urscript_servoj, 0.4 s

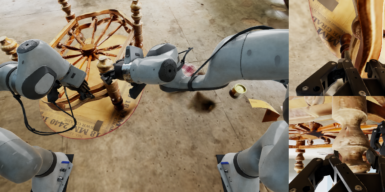R joints 58 8 -5 -115 -79 184 78, 344 170 368, 44 72 -54, -85 53 0, 51. L joints -30 -44 -3 -163 -14 131 45, 287 257 262, 10 -23 -97, 93 37 1, 23. Camera -108 -8 906, 51 1 -86, 1 -100 -1
servoj([1.0208, 0.1419, -0.0856, -2.0118, -1.3761, 3.2128, 1.3640]) # right
rq_move(106) # right
servoj([-0.5186, -0.7647, -0.0540, -2.8457, -0.2398, 2.2782, 0.7888]) # left
rq_move(188) # left

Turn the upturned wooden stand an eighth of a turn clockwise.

servoj([1.0431, 0.1364, -0.0724, -1.9698, -1.3403, 3.1594, 1.3514]) # right
rq_move(224) # right
servoj([-0.5080, -0.8218, -0.0324, -2.8468, -0.2286, 2.2522, 0.8144]) # left
rq_move(255) # left
